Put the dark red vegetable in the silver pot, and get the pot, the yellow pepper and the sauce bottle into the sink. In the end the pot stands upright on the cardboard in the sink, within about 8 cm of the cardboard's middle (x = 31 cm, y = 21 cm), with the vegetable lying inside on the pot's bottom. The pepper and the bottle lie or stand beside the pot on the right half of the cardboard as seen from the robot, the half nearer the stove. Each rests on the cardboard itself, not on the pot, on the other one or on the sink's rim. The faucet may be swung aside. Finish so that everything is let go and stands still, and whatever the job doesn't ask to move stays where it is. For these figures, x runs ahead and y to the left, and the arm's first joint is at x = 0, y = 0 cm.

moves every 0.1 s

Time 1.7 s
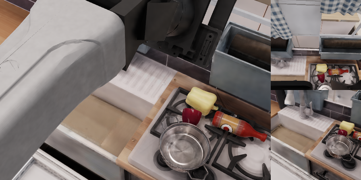C554 R521591339537565566587500451074

R494507504501499500464
R488514509501498499464
R475532515501496499478
R464553517499496501500
R458568518498496502506
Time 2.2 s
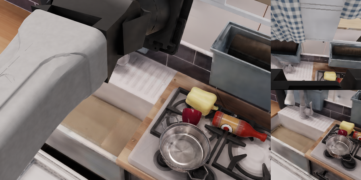C554 R513595348534556575591499459039

R456572518498497502500
R457564514498499502500
R460558510496501502500
R462547505494505502500
R463538500493509502500
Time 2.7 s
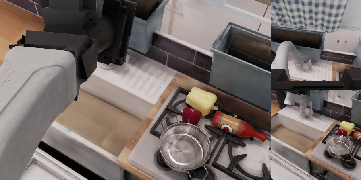C554 R495610357528553580594501467037

R465527501495514501500
R468522503495518501500
R471518510496520501500
R474508518499521501500
R478502526502521500500
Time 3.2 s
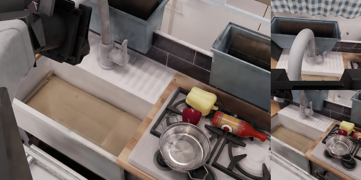C554 R476616362538559571589499454037

R481502530502521500500
R485503534503521500500
R488504537503520500500
R493505533503518500500
R497505528503515500500
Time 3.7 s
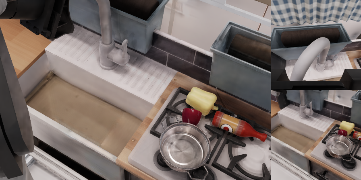C554 R469616376552559562577499437037

R501506516502510499500
R501506507501506499500
R502508501499504499500
R501509500499503499500
R501510499498502498500
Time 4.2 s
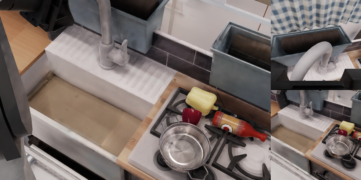C554 R469615379555557561573502432037

R501511499498502498500
R500509499498501498500
R499506499
R499503499
hold
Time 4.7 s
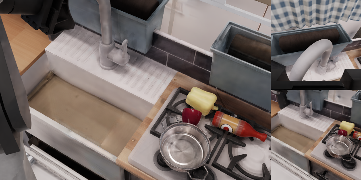C554 R469617379557557560572500431037

hold
hold
hold
R500502499
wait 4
R509503489499499501500
R518504479498498502500
R530503462497495504500
R539494453500493505500
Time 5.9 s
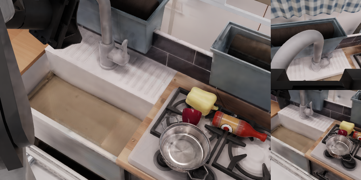C554 R474621372555559559573499432037

R546488445501491506500
R547491441500488506500
R547498439498486506500
R545503439497485505500
R542505441496483505500
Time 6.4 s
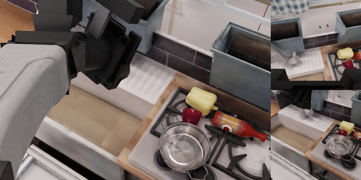C554 R499619347549562561575506434037

R540506442496482506500
R538506444496480506500
R536507445496479506500
R537505451498476505500
R539502456500475504500
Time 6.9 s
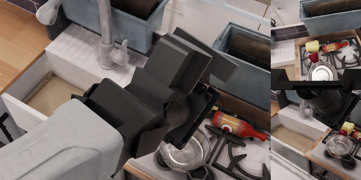C554 R522622320538572558578509438037

R537502464501474503500
R539499472503475501500
R534499484505476498500
R529502491504478497500
R518507503504481498500
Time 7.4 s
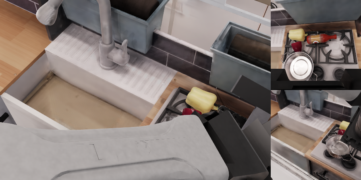C554 R536629307517578561586517453037

R513510511504484498500
R508504511504489497500
R508496508505493496500
R508489506505496495500
R508489505504497495500
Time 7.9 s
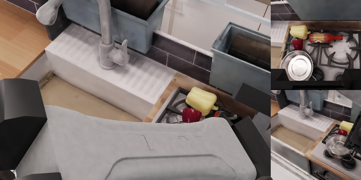C554 R537634308510577563590520461037

R508489505504498495500
R508489505504498495500
R506491504503498496500
R504493502502499498500
R502496500
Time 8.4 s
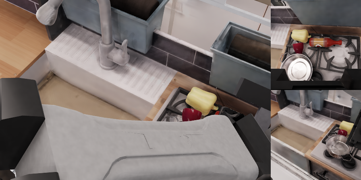C554 R538632310511575565592518464037

R501497500
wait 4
R499506506500499502500
R497514513500498504500
R496522517499497506500
R492530518498496509500
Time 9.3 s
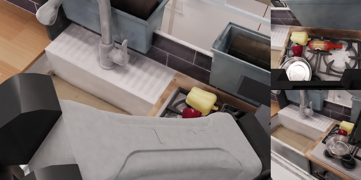C554 R540634313509575566592518466037

R491531517498497510500
R491530516498498510500
R489527515498498509500
R488525514499498509500
R493518507499499506500
